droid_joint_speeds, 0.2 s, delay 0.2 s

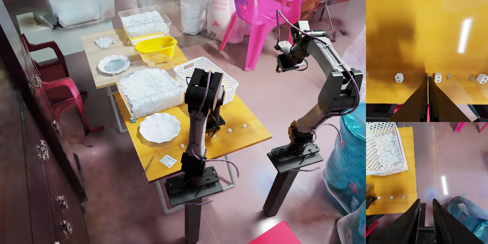R joints -12 68 72 -65 -7 -12, 274 -268 259, 48 2 -87, 3 -100 -1, 23. L joints -37 100 50 -41 0 -42, 212 68 19, -1 1 -100, 9 -100 -1, 1. Camera -559 448 991, 66 -21 -72, -31 -95 -1

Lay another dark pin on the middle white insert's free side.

[0.00, 0.00, 0.00, 0.00, 0.00, 0.00, 0.74, 0.00, 0.00, -0.01, 0.01, 0.00, 0.00, 0.99]
